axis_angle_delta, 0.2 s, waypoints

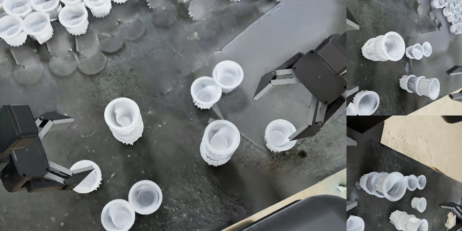R 272 -214 135, -16 76 -63, 98 22 2, 78. L 362 95 133, 2 -75 -66, -100 0 -2, 79. Camera 162 21 753, 28 -13 -95, -42 -91 0

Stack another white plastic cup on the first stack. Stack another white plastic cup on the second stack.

right position: -0.5 -2.4 -2.2; rotation: -0.62 0.57 -0.54 1.0; gripper: 7.7
left position: -1.5 1.9 -2.1; rotation: -0.67 0.08 0.74 4.6; gripper: 7.3
